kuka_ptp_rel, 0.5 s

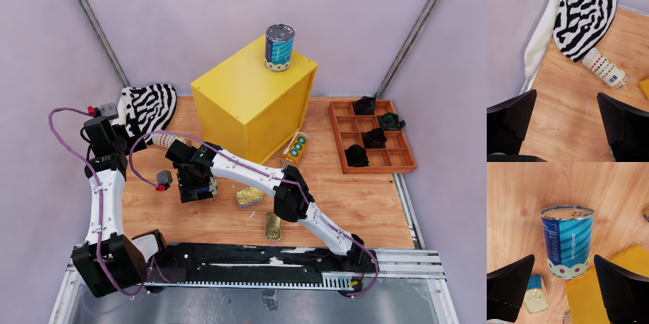R joints 66 141 137 -63 -5 -43, 229 189 102, 7 38 -92, 93 31 20, 88. L joints 19 61 52 -20 0 0, 319 421 231, 82 29 -49, 34 -94 0, 89. Camera -176 7 939, 51 3 -86, 2 -100 -2

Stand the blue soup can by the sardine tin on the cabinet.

R: PTP_REL {A1 -0.57, A2 2.35, A3 -6.27, A4 7.90, A5 -0.33, A6 -1.35}
R: GRIP(88.6)
